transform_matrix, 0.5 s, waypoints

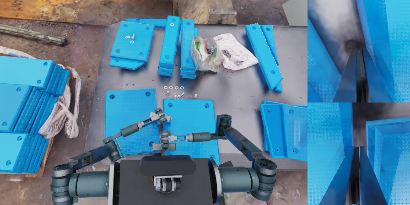R 198 -31 70, 10 0 -100, 4 100 0, 0. L 388 -34 26, -1 -12 -99, -29 -95 11, 0. Camera 27 42 1396, 36 -2 -93, -3 -100 1
right matrix: -0.994 0.039 0.098 0.198 0.039 0.999 -0.001 -0.031 -0.098 0.002 -0.995 0.070; gripper: 0.000
left matrix: 0.958 -0.288 -0.007 0.388 -0.287 -0.951 -0.117 -0.034 0.027 0.114 -0.993 0.026; gripper: 0.000

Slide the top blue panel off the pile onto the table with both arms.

right matrix: -0.994 0.047 0.098 0.198 0.047 0.999 -0.001 -0.032 -0.098 0.003 -0.995 0.066
left matrix: 0.831 -0.557 0.003 0.390 -0.550 -0.822 -0.148 -0.043 0.085 0.121 -0.989 0.027
